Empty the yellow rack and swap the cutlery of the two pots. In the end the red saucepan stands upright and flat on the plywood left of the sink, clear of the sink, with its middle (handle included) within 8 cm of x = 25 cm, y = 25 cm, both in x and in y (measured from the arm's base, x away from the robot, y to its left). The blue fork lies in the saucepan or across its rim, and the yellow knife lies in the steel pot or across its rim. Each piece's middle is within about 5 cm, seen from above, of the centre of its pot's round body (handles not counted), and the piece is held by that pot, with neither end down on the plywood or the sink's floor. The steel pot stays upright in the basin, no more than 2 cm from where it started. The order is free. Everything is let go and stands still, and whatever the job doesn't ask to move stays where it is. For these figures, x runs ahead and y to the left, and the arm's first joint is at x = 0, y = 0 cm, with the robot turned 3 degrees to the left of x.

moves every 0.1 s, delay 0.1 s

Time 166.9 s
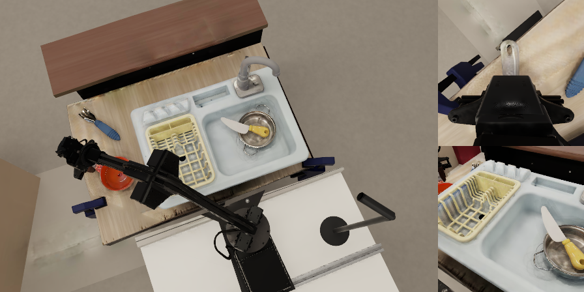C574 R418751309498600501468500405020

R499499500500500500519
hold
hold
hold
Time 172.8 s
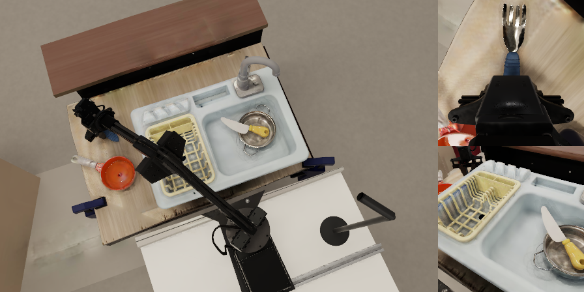C574 R423755333499600500443500418022

R500499500500500500478
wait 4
R500483500
R500465499
R506458484500503500490
R511455471501507501490
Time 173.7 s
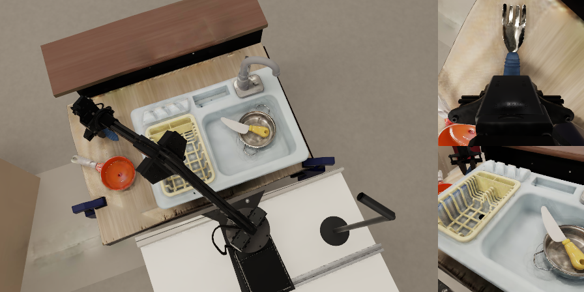C574 R424747332499600500440500420022

R515472464501509501490
R512488462501508501490
R512497461500508500490
R508498476500505500490
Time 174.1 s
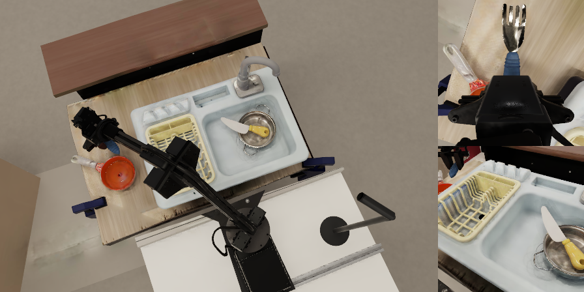C574 R431741318500600500429500430022

R508497476501504501490
R510498471501508501490
R512498468500507500490
R507497474500504501490
